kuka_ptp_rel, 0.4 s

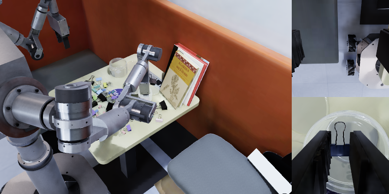R joints 159 -101 -81 -40 5 90 67, 513 -67 47, 17 12 -98, -62 -76 -20, 18. L joints 48 90 -102 -112 -17 148 -26, 346 438 157, 2 -2 -100, -1 -100 2, 72. Camera -107 -822 939, 46 56 -69, 77 -64 -1

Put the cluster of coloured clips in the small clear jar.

R: PTP_REL {A1 0.37, A2 0.62, A3 -2.82, A4 3.11, A5 2.65, A6 -2.49, A7 0.87}
R: GRIP(30.1)
